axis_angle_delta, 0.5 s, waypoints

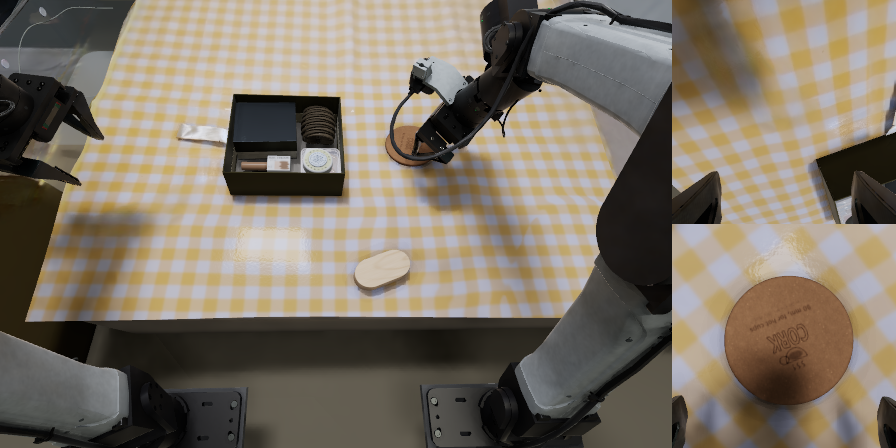R 431 -176 70, 24 31 -92, 79 -61 0, 97. L 317 325 176, 8 -16 -98, 96 -26 12, 66. Camera 48 0 551, 41 -1 -91, -2 -100 0

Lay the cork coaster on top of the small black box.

right position: 0.6 0.0 -5.8; rotation: 0.73 -0.01 -0.68 2.6; gripper: 9.8
left position: 0.0 0.0 0.0; rotation: 0.32 -0.92 -0.23 0.1; gripper: 6.6
